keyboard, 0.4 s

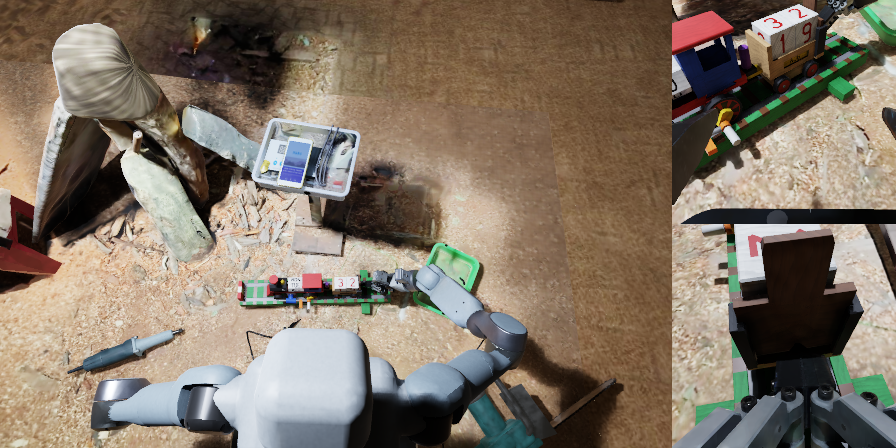R 100 1468 376, -76 65 10, 12 0 99, 0. L -83 1366 197, 54 45 71, 80 0 -60, 100. Camera 1568, 0 92 40, 100 0 0

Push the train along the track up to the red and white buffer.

R> a11 s1
